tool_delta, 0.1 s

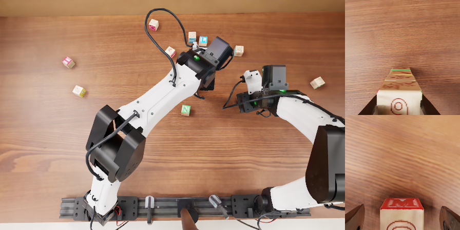R 261 767 303, -12 92 38, 96 1 29, 64. L 69 674 335, 3 91 40, 100 0 -9, 30. Camera 787, -1 95 30, 100 1 0

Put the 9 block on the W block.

R500500500500499500499 L501500499500500500485
